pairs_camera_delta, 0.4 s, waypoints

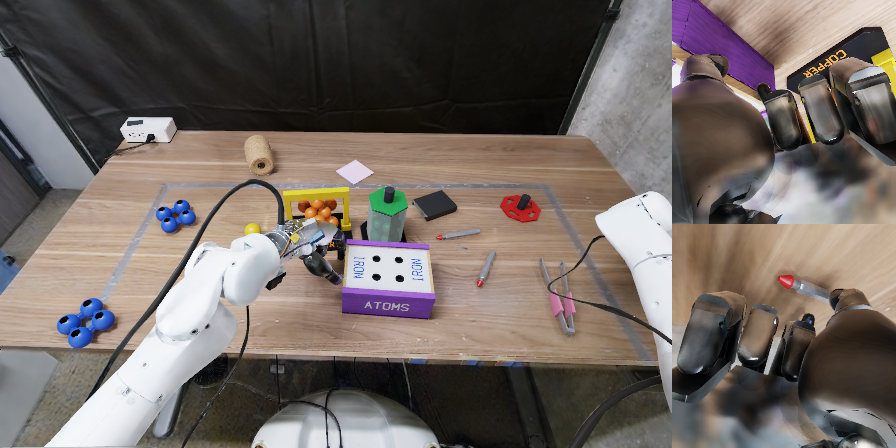R 659 7 813, 4 23 97, -100 -3 5, 25, tips -21 -142 240, -20 -179 240, -3 -138 146, 20 -138 142, 36 -148 131. L 5 84 694, 35 65 68, 4 -73 68, 38, tips -32 143 230, -32 189 230, -6 148 137, 11 154 131, 27 162 117. Camera 631, -1 -68 -73

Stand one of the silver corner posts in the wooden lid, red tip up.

R: position x=-2 y=+8 z=+11 rotation rx=+0.0 ry=+0.3 rz=+0.5 grip=+3 thumb thumb_x=+0 thumb_y=-1 thumb_z=+0 index index_x=+0 index_y=+1 index_z=+0 middle middle_x=+0 middle_y=+0 middle_z=+0 | L: position x=+0 y=+0 z=+0 rotation rx=-0.1 ry=+0.0 rz=+0.1 grip=+3 thumb thumb_x=+0 thumb_y=+0 thumb_z=+0 index index_x=+0 index_y=+0 index_z=+0 middle middle_x=+0 middle_y=+0 middle_z=+0 ring ring_x=+0 ring_y=+0 ring_z=+0
